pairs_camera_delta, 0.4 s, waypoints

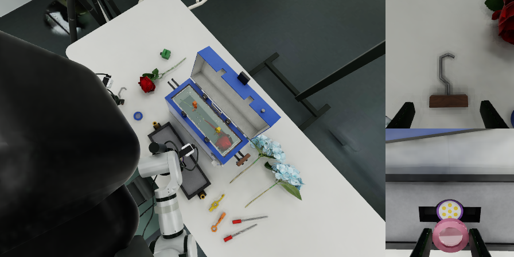R -81 148 813, 11 13 98, 57 81 -18, 45. L -397 -149 894, 16 -25 96, 94 33 -8, 82. Camera 894, 0 -22 -98

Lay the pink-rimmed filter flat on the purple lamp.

R: position x=+10 y=-4 z=+19 rotation rx=+0.1 ry=+0.0 rz=+0.0 grip=-10 | L: position x=+0 y=+0 z=+0 rotation rx=+0.0 ry=+0.0 rz=-0.1 grip=+1
